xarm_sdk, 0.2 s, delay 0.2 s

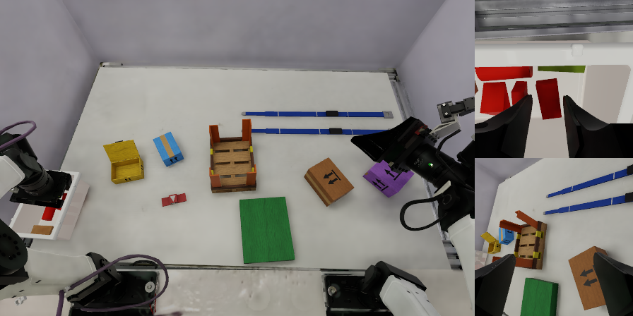R 300 -287 216, 83 47 -29, 18 -74 -65, 91. L 225 502 33, 6 40 -92, 100 -5 4, 34. Camera 9 3 706, 45 1 -89, 2 -100 -1
right.set_servo_cartesian([299.6, -287.3, 215.5, -114.3, -44.4, -43.2])
right.set_gripper_position(837)
left.set_servo_cartesian([224.7, 501.6, 32.6, 177.2, -23.5, 88.1])
left.set_gripper_position(314)

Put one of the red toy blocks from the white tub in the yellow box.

right.set_gripper_position(846)
left.set_servo_cartesian([227.0, 505.4, 25.4, 177.2, -23.5, 87.1])
